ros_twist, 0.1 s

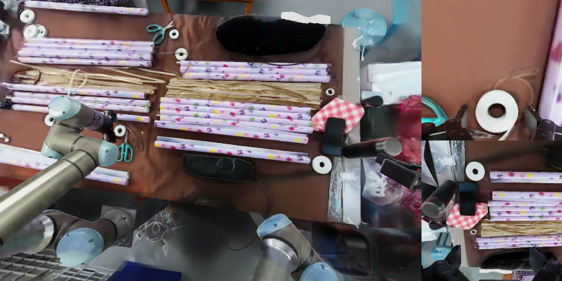R 368 -439 420, 48 1 -88, 0 100 1, 88. L 435 444 19, -1 0 -100, 99 16 0, 74. Camera 309 -55 820, 15 7 -99, 11 -99 -5

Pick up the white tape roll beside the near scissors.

right_twist: {linear: {x: 0.000, y: 0.000, z: 0.000}, angular: {x: 0.00, y: 0.00, z: 0.00}}
right_gripper: {position: 0.088}
left_twist: {linear: {x: -0.003, y: 0.000, z: -0.012}, angular: {x: 0.00, y: 0.00, z: 0.00}}
left_gripper: {position: 0.069}
